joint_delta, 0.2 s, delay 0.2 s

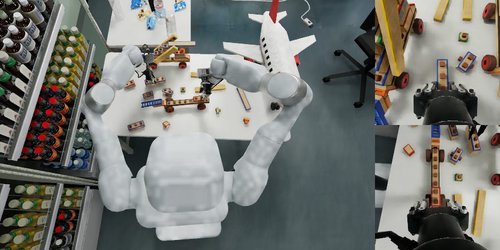R joints 60 61 -114 87 64 -19 -48, 513 -127 124, -1 25 -97, 100 3 0, 41. L joints -35 -74 105 -43 -60 17 59, 671 142 47, 4 -24 -97, -99 -16 0, 31. Camera -27 -25 1216, 32 -1 -95, -6 -100 -1

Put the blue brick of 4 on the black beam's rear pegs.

R500500500500500500500499 L444508459386510572478469
